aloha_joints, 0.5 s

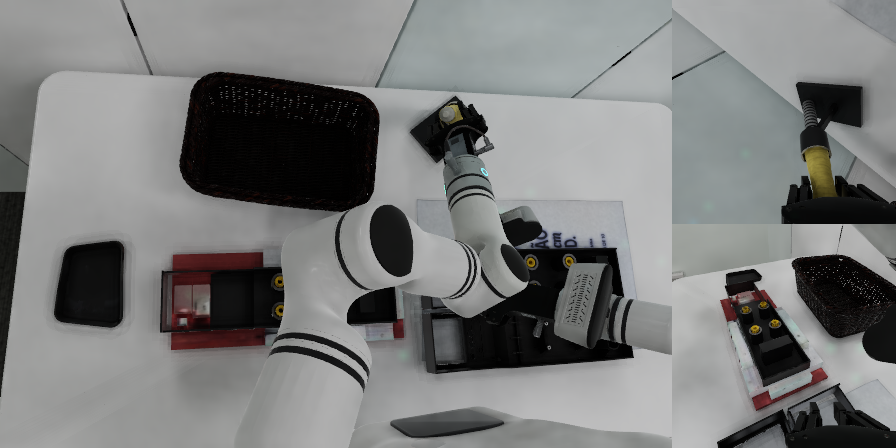R joints 11 67 -152 -115 -124 -15 161, 216 -101 109, 28 65 -71, 92 -39 0, 15. L joints -91 -122 -9 -61 -18 67 196, 477 -82 151, 83 -14 -54, -25 77 -58, 27. Camera 148 208 858, 22 -14 -97, -4 -99 14
[-1.589, -2.134, -0.150, -1.062, -0.313, 1.165, 3.417, 0.43, 0.199, 1.162, -2.658, -2.012, -2.170, -0.258, 2.807, 0.25]

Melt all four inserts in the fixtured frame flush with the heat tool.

[-1.644, -1.973, -0.347, -1.330, -0.504, 1.385, 3.412, 0.00, 0.199, 1.162, -2.658, -2.012, -2.170, -0.258, 2.807, 0.26]
